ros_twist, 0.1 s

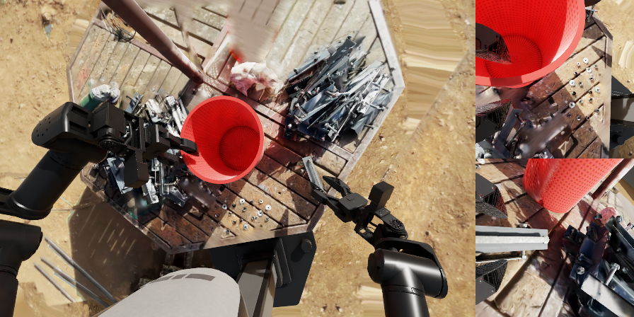R 193 -338 52, 67 46 -58, 8 -83 -56, 59. L 352 22 232, -30 -24 -92, -17 97 -19, 51. Camera 242 -267 850, 11 22 -97, -22 -94 -25

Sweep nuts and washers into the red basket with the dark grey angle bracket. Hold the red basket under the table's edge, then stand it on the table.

right_twist: {linear: {x: 0.009, y: 0.012, z: -0.012}, angular: {x: 0.00, y: 0.00, z: 0.00}}
right_gripper: {position: 0.058}
left_twist: {linear: {x: -0.005, y: -0.005, z: -0.029}, angular: {x: 0.00, y: 0.00, z: 0.00}}
left_gripper: {position: 0.050}
